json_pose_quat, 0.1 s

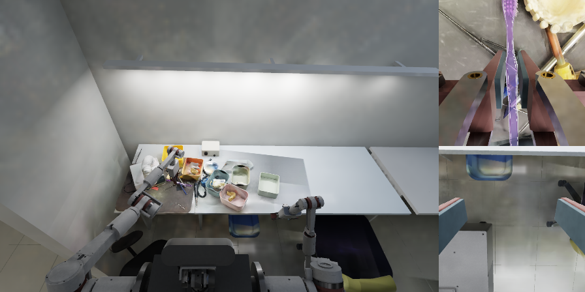R 397 -406 132, 24 1 -97, 2 -100 -1, 78. L 709 227 28, 0 2 -100, 95 -32 -1, 11. Camera -105 -30 1217, 70 -3 -72, -1 -100 3
{"right": {"position": [0.397, -0.406, 0.132], "rotation": [0.004, -0.992, -0.009, -0.122], "gripper": 0.078}, "left": {"position": [0.709, 0.227, 0.028], "rotation": [0.007, -0.811, -0.585, -0.005], "gripper": 0.011}}

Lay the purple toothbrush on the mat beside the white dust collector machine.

{"right": {"position": [0.397, -0.405, 0.132]}, "left": {"position": [0.709, 0.226, 0.034], "rotation": [0.007, -0.812, -0.584, -0.006], "gripper": 0.000}}
